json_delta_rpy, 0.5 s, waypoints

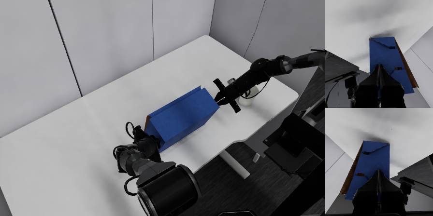R 265 -123 122, 32 66 -68, -91 1 -42, 0. L 267 140 121, 31 -66 -68, 91 0 42, 0. Camera -128 424 879, 51 -40 -76, -62 -79 0

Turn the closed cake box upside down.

{"right": {"position": {"x": -16.9, "y": 13.2, "z": 19.9}, "rotation": {"roll": -0.7, "pitch": 21.2, "yaw": 1.6}}, "left": {"position": {"x": -19.1, "y": -30.8, "z": 20.3}, "rotation": {"roll": 0.8, "pitch": 21.2, "yaw": -2.2}}}
